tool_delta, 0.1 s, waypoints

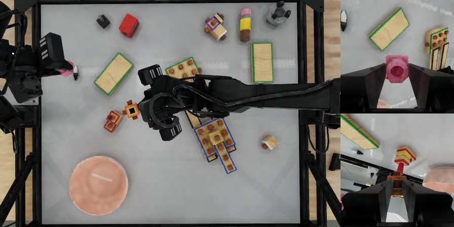R -79 594 24, -75 65 -11, 32 22 -92, 13. L -261 528 114, 51 86 2, 84 -50 23, 30. Camera 716, -1 100 1, 100 1 0

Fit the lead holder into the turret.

R496500495498498494487 L490512497494495507470
